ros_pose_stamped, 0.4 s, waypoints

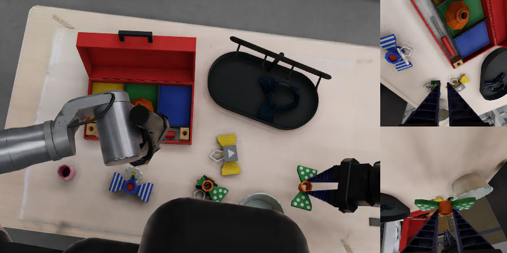R 239 -263 98, -9 65 -75, -98 10 19, 27. L 286 102 150, 9 -15 -98, 91 -40 14, 15. Camera 137 10 1222, 18 2 -98, 14 -99 0
right_pose: {position: {x: 0.2389, y: -0.2629, z: 0.0980}, orientation: {x: -0.604, y: 0.716, z: 0.296, w: 0.189}}
right_gripper: {position: 0.0268}
left_pose: {position: {x: 0.2858, y: 0.1018, z: 0.1502}, orientation: {x: 0.836, y: 0.542, z: -0.003, w: 0.088}}
left_gripper: {position: 0.0146}

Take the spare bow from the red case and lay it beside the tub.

right_pose: {position: {x: 0.2185, y: -0.2802, z: 0.0745}, orientation: {x: -0.642, y: 0.694, z: 0.254, w: 0.206}}
right_gripper: {position: 0.0000}
left_pose: {position: {x: 0.2961, y: 0.1049, z: 0.1467}, orientation: {x: 0.879, y: 0.475, z: 0.013, w: 0.041}}
left_gripper: {position: 0.0140}
